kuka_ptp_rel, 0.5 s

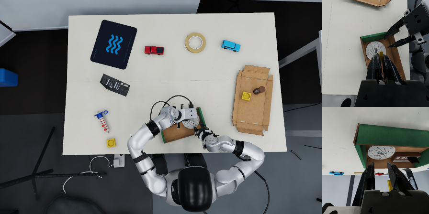R joints -50 -65 52 -40 -64 -31 63, 243 -79 74, 51 23 -83, -36 93 4, 28. L joints -101 45 -83 6 -65 42 -44, 283 -24 125, -10 -58 -81, -99 0 12, 6. Camera 224 109 1222, 11 0 -99, -4 -100 0

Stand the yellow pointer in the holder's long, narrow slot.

R: PTP_REL {A1 -4.64, A2 2.81, A3 -2.42, A4 8.35, A5 23.07, A6 5.64, A7 5.55}
R: GRIP(28.0)
L: PTP_REL {A1 12.62, A2 15.70, A3 3.75, A4 3.67, A5 -5.46, A6 -14.83, A7 -12.89}
L: GRIP(0.0)
